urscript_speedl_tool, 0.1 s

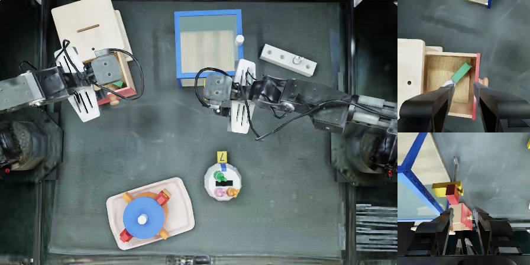R 39 720 113, -61 79 10, -12 3 -99, 30. L -223 716 149, 27 93 25, 35 14 -93, 23. Camera 870, 0 100 5, 100 0 0

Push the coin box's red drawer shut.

speedl(in_tool([0.008, -0.053, 0.014, -0.22, 0.02, -0.25]), a=5) # right
rq_move(133) # right
speedl(in_tool([-0.017, 0.058, 0.009, 0.43, 0.13, -0.89]), a=5) # left
rq_move(161) # left
